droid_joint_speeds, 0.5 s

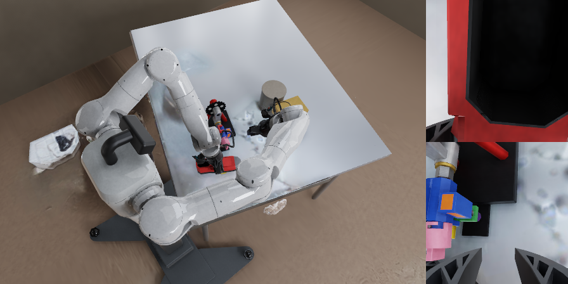R joints 2 -74 -21 -40 59 35 78, 517 -29 161, -21 53 -82, 89 -24 -38, 29. L joints -27 -88 49 -110 10 -6 -34, 340 -21 49, 19 -9 -98, 39 92 -1, 65. Camera -6 -449 1199, 30 41 -86, 81 -59 0

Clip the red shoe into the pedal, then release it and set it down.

[0.00, 0.00, 0.00, 0.00, 0.00, 0.00, 0.00, 0.67, 0.02, -0.01, 0.02, 0.00, 0.02, 0.04, 0.01, 0.74]
